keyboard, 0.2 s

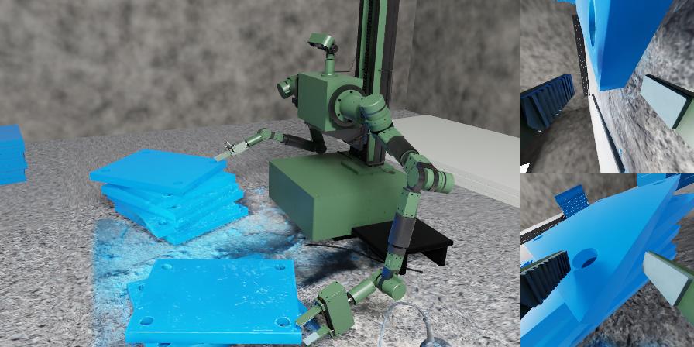R -215 720 2193, -87 37 -32, -21 31 93, 86. L 127 872 1075, -83 33 -44, 29 94 16, 78. Camera 965, 0 34 94, 100 0 0

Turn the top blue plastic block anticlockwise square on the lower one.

R> x1 L> f1 w1 e4 j2 x1
